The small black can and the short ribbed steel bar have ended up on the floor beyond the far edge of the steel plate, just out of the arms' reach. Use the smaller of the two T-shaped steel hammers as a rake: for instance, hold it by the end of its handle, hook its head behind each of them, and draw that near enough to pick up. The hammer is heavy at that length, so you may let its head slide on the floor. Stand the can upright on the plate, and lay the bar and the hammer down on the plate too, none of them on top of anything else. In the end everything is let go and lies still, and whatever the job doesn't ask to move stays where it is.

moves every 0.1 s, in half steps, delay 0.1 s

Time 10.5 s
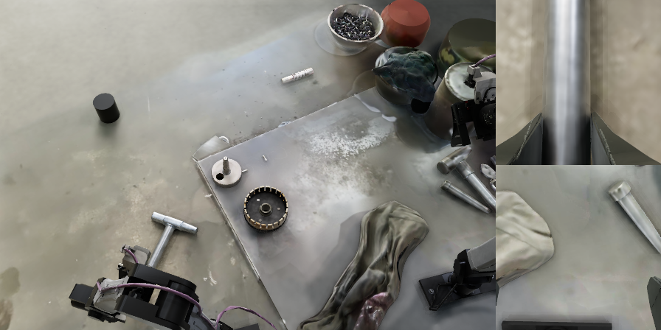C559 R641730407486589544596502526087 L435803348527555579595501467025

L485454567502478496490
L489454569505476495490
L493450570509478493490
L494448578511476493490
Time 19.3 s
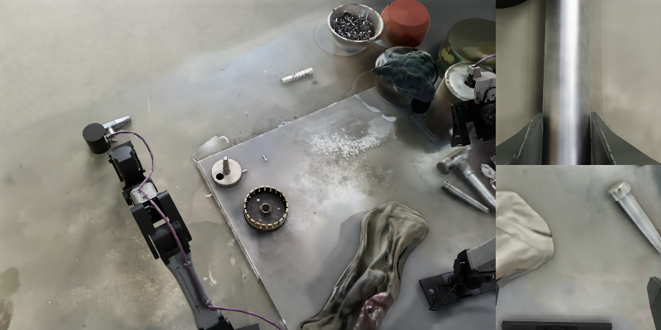C559 R641730407486589544596502526087 L406804434456544578588502548025

L521424448511502509490
L527428433511502509490
L518428456511502507490
L520432458511504507490
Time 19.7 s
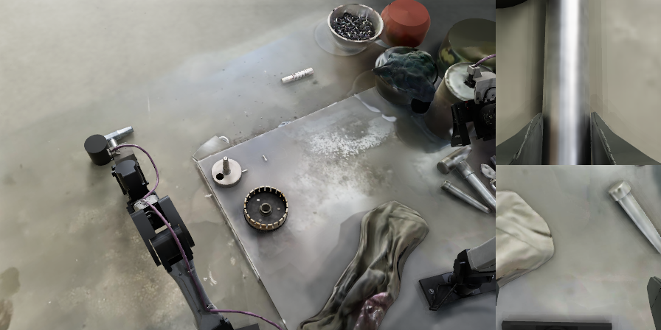C559 R641730407486589544596502526087 L409803423455543578587503549025

L525436451511504509490
L533440436509504507490
L522440458509504507490
L523442459509506507490
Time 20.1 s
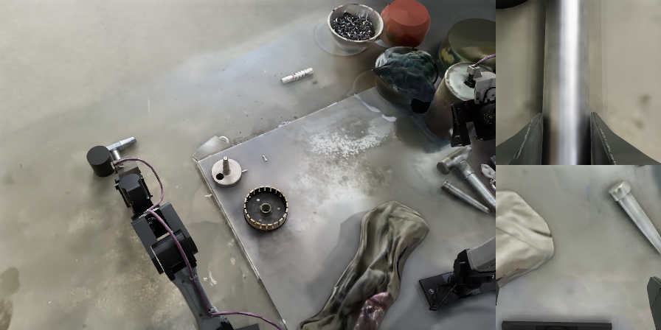C559 R641730407486589544596502526087 L413803413455543578587503549025

L526446451511506507490
L535450434509506507490
L523450459509504507490
L523452459507504507490
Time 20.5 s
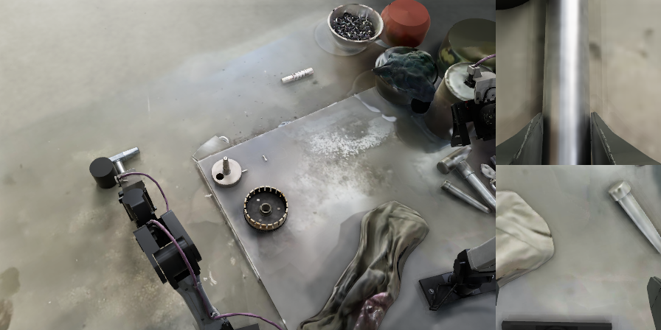C559 R641730407486589544596502526087 L417803402455542579587503549025

L528456451509506507490
L535458434507506507490
L524458457507506507490
L525460459507504507490
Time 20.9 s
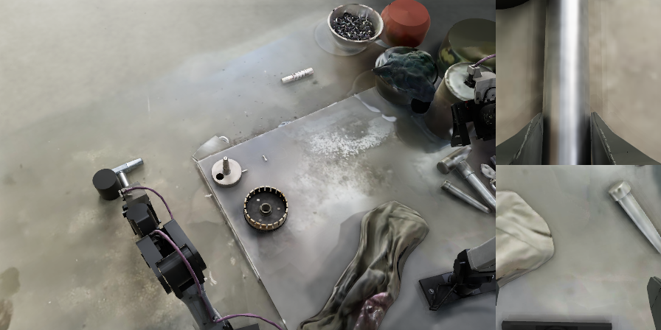C559 R641730407486589544596502526087 L422803392455542579587503549025

L528464451509504507490
L537468434507506507490
L528468453507506507490
L528470453507506507490
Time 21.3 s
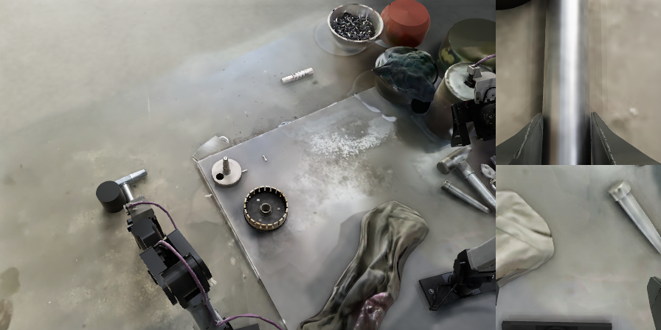C559 R641730407486589544596502526087 L426803382454541579587503549025

L533472448507506507490
L539476434505506507490
L557478465505508505490
L575478498505512505490
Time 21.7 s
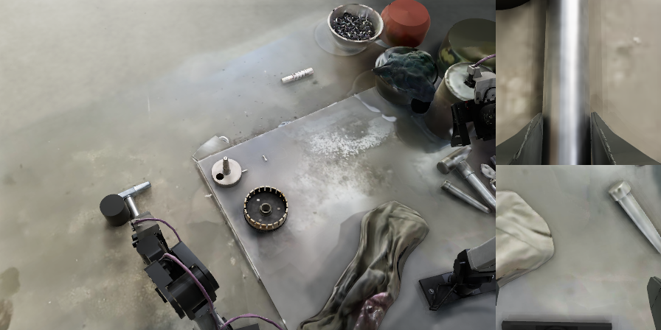C559 R641730407486589544596502526087 L431803371454540579587503550025

L578480518505514505490
L587480542506518503490
L591480560508520501490
L596480571508520499490
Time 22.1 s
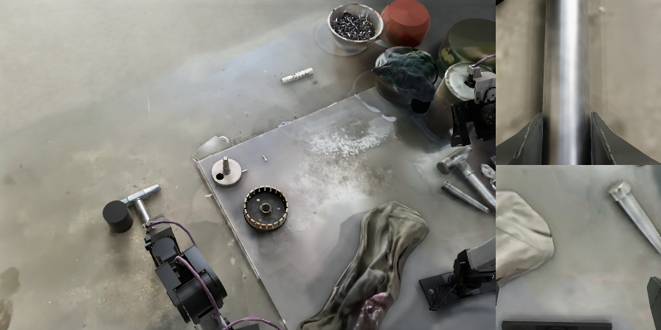C559 R641730407486589544596502526087 L439803371453540578587506549025

L573480558508518499490
L536488535508506499490
L504496519508494499490
L500496514508494499540
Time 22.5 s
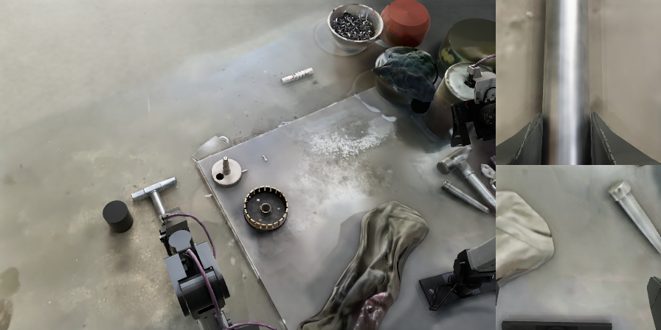C559 R641730407486589544596502526087 L448804376456539581589506545025

L502496512504496499540
L507496509502498498538
L515498512502504496507
L516498514500506498500
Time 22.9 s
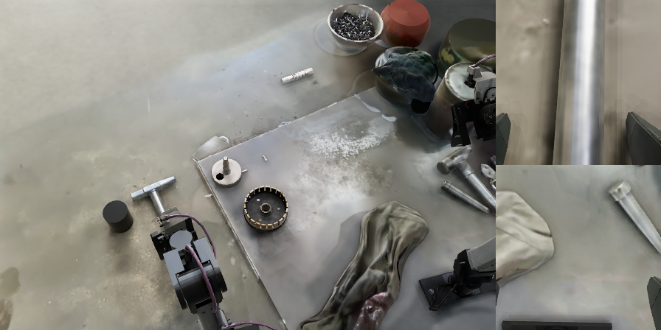C559 R641730407486589544596502526087 L446803376451537579586506550067

L518498514500508498500
L518498514500508498500
L518498514500508498500
L512476530487508490500
L504454547472506482500
L491448569470506480500
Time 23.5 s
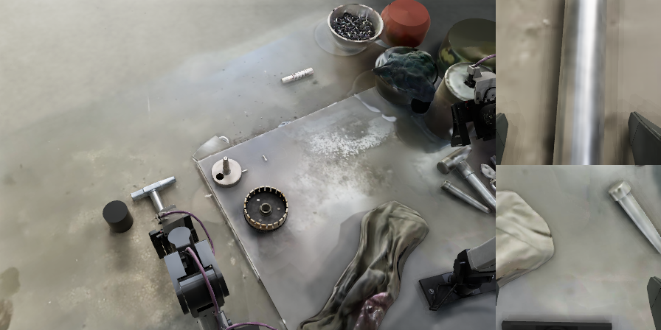C559 R641730407486589544596502526087 L445804377453545576586506551069

L479452588480506483500
L474454595491506489500
L473468599492506487500
L470482593488504486500
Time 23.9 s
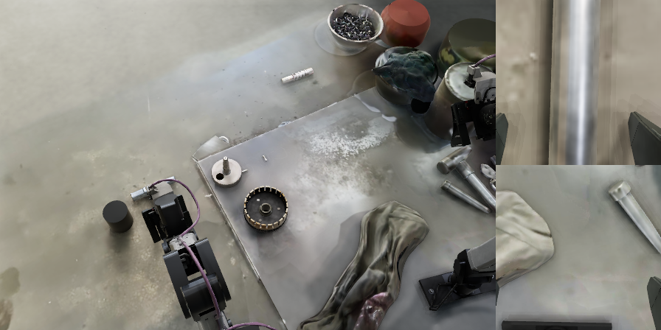C559 R641730407486589544596502526087 L442804385459566563587507548069

L476484580491502489500
L484500560495502489500
L500500500500500500500
L500500500500500500500
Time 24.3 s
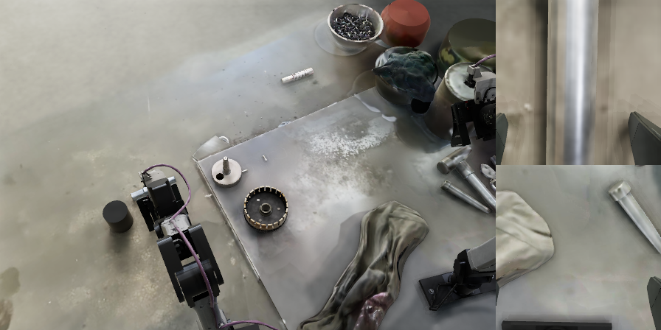C559 R641730407486589544596502526087 L438804393462571560587506548069

L516504472
L513492479492502497500
L512490483494502499500
L510490487
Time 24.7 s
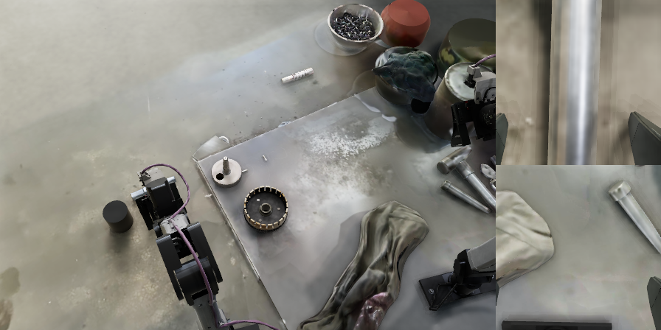C559 R641730407486589544596502526087 L438804393461570560587506549069

L509490491
L509490491
L505476505491504489500
L499464520487508478500
L493466537492508481500
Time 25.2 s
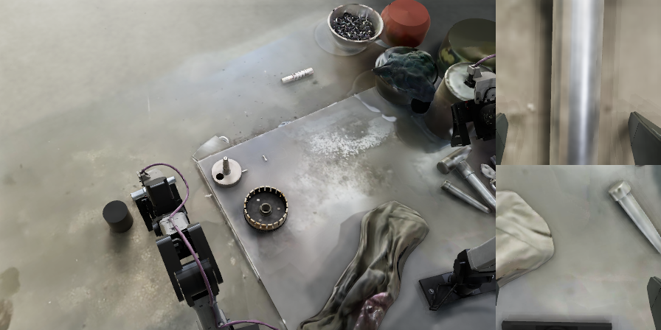C559 R641730407486589544596502526087 L439805390464576554587506549069

L489468557503508490500
L495470556507506495500
L498472546508506497500
L501476540510506499500
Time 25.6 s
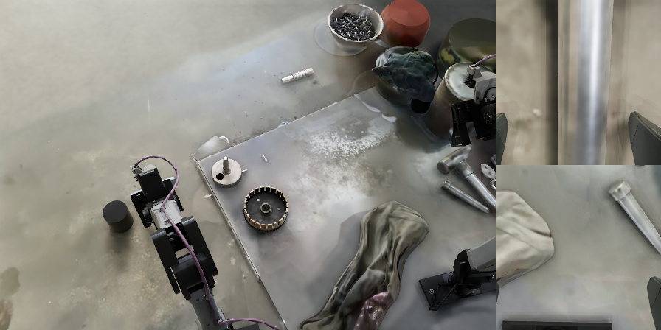C559 R641730407486589544596502526087 L437805392470582548587503548069

L501480536512504500500
L502486534512504500500
L502490533510504499500
L504490529508504499500
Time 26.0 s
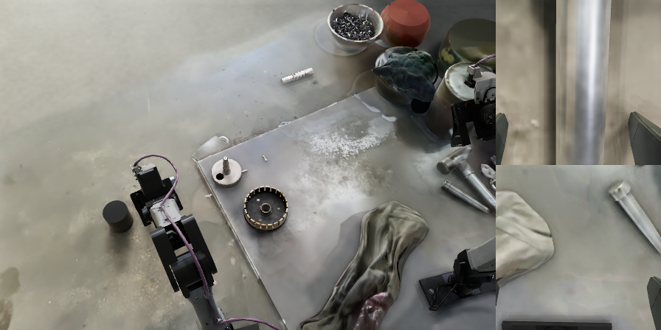C559 R641730407486589544596502526087 L437805393470582549588503548069

L505488527508504499500
L505490527508504499500
L505488525508504499500
L505490525506504499500
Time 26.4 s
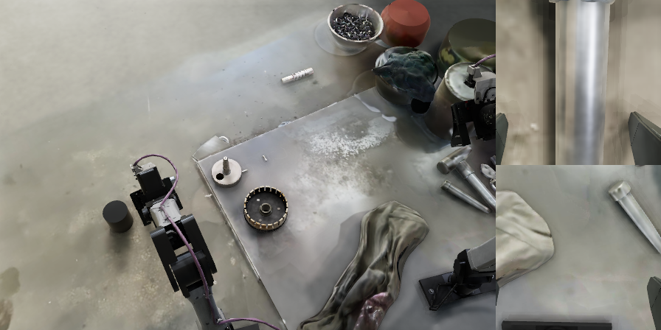C559 R641730407486589544596502526087 L436805393470582550588503548069

L505490523506504499500
L505488525506504499500
L505488525506504499500
L505488525506504499500
L505488525506504499500
L505488525506504499500
L505490521506504499500
L504490515506502499500
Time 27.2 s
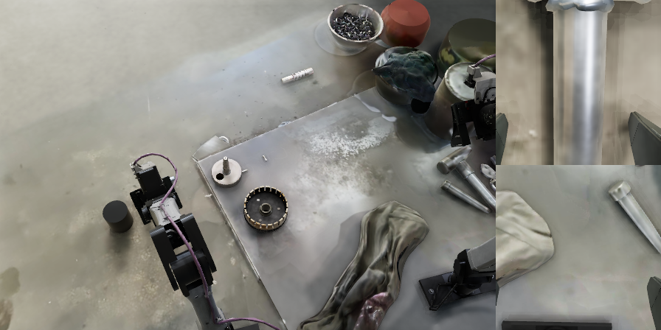C559 R641730407486589544596502526087 L436805395471581550588502548069

L503490510
L503490510
L503490510
L501488510
L501490510
L501490510
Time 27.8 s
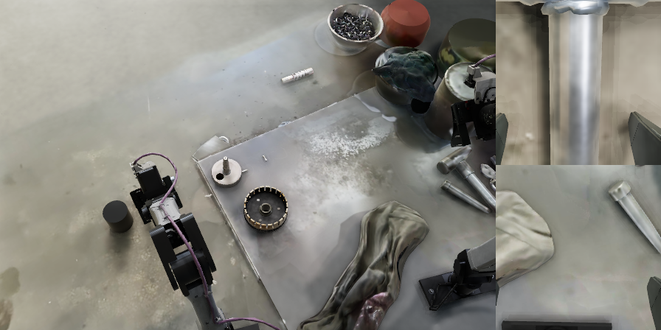C559 R641730407486589544596502526087 L436805395471581551588502547069

L501490508
L501488508
L501488508
L501490508
L501490508
L496480514
L493472521
L493482525
L493496521
L496506514
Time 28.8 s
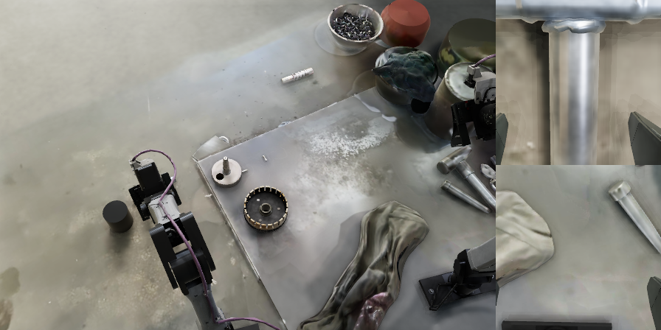C559 R641730407486589544596502526087 L436804397471581551588501547069

L499500510504500501460
L499494510504500501460
L499494506502500500460
L499494506502500502470
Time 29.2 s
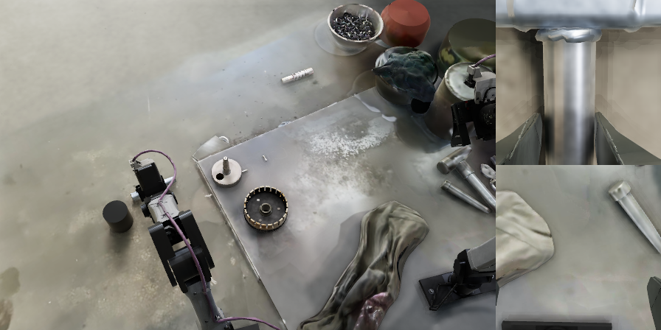C559 R641730407486589544596502526087 L436806398473581552588500547028

L498494504502500502475
L498494504502500502475
L498494504502500502475
L501480496
L504466488
L504466488
L503466490
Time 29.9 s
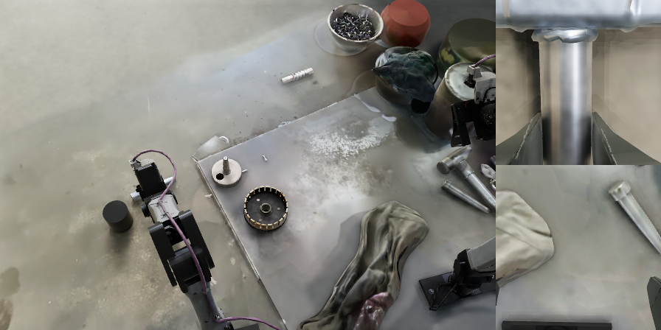C559 R641730407486589544596502526087 L436806398473581552589500546026

L501466492
L501466494
L501466494
L501466494
L501466494
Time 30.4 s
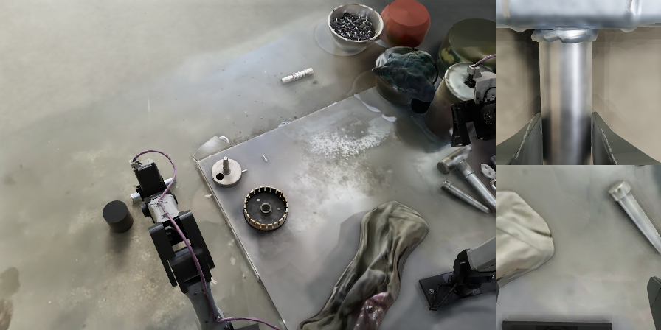C559 R641730407486589544596502526087 L436806397473582551589500546026

L500468498505500505490
L498468504507500505490
L493468509507500505490
L493468511507500505490
